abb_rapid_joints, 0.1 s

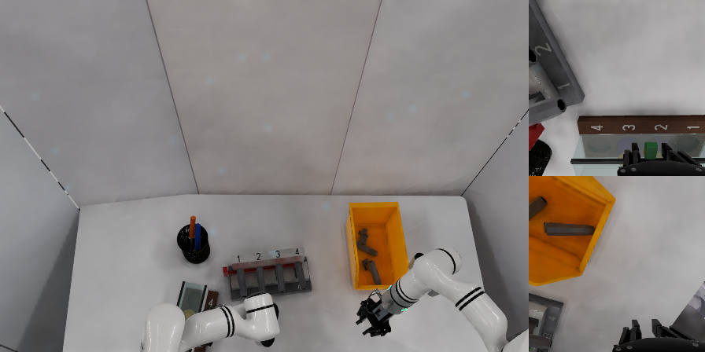R joints 43 79 -120 -72 -92 -84 270, 306 -196 126, -16 30 -94, -89 -45 0, 24. L joints -71 -107 154 65 122 90 208, 324 207 64, 10 46 -88, -98 22 1, 31. Camera 56 58 1359, 48 -2 -88, -3 -100 0
T_ROB_R: MoveAbsJ [42.7,79.3,-119.7,-71.8,-92.3,-84.4,270.2], vmax, fine, tool0;
T_ROB_R: g_MoveTo 24.3;
T_ROB_L: MoveAbsJ [-70.7,-106.5,153.7,65.2,122.0,90.3,208.0], vmax, fine, tool0;
T_ROB_L: g_MoveTo 31.2;

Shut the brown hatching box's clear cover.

T_ROB_R: g_MoveTo 25.5;
T_ROB_L: MoveAbsJ [-71.8,-104.4,152.3,68.9,120.6,93.0,207.0], vmax, fine, tool0;
T_ROB_L: g_MoveTo 31.9;
